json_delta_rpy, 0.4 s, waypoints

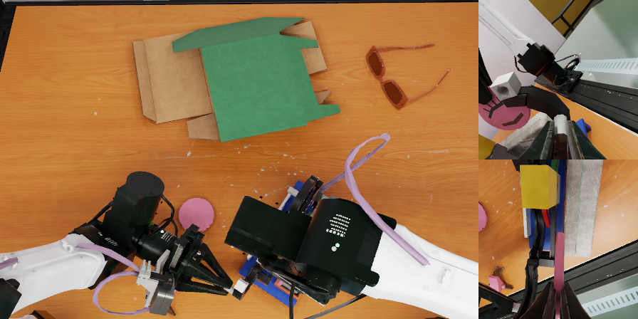R 119 -71 175, 14 6 -99, -54 -83 -12, 6. L 98 32 123, -48 -87 -9, -59 40 -70, 10. Camera -7 -6 850, 40 2 -92, 0 -100 -2

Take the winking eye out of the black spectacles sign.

{"right": {"position": {"x": 2.2, "y": -1.2, "z": 1.1}, "rotation": {"roll": 0.7, "pitch": -0.9, "yaw": -0.1}, "grip": 0.00}, "left": {"position": {"x": 2.3, "y": -1.1, "z": 1.1}, "rotation": {"roll": 0.1, "pitch": -0.5, "yaw": 0.5}, "grip": 0.08}}
